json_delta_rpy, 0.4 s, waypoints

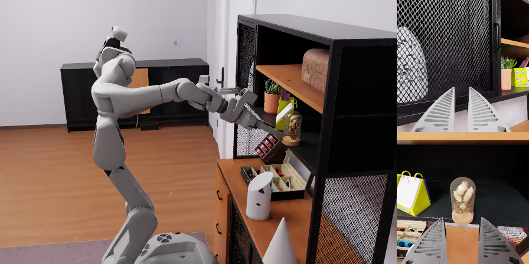R 408 -548 523, 88 0 -47, 0 -100 0, 77. L 474 126 517, 87 -47 11, -48 -88 1, 28. Base. Camera -206 -1864 1039, 21 91 -34, 97 -23 0

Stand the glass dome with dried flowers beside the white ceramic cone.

{"right": {"position": {"x": 53.2, "y": -1.9, "z": -32.8}, "rotation": {"roll": 0.4, "pitch": 0.3, "yaw": -0.1}, "grip": 0.65}, "left": {"position": {"x": -0.1, "y": 0.1, "z": 0.2}, "grip": 0.25}, "base": {"forward": -0.1, "left": 0.0, "turn_left": 0.0}}
